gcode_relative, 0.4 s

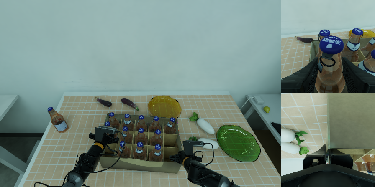R 270 -159 148, 63 -4 -77, 6 100 0, 4. L 376 215 209, 91 -18 -37, -20 -98 0, 42. Camera -51 59 905, 70 -1 -71, -1 -100 1

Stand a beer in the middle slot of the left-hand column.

T1 G91 G1 X0.0 Y0.0 Z0.0 A0.0 B0.0 C0.0 S0.0
T2 G91 G1 X-1.5 Y1.5 Z-22.6 A0.4 B0.4 C-0.2 S0.0
